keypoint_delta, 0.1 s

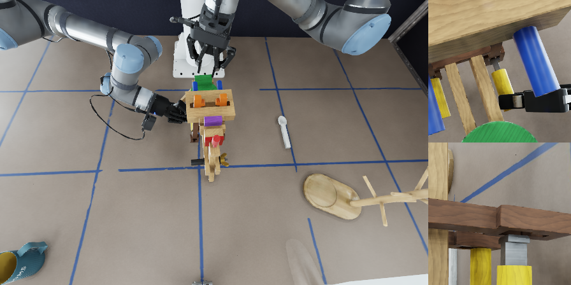R -54 619 381, 88 45 -14, -45 89 1, 22. L -4 418 436, -17 98 -13, -97 -14 22, 42. Camera 703, 4 91 41, 100 -5 0

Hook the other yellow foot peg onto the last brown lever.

R501501496489520500509480499 L500500500500500500500500500
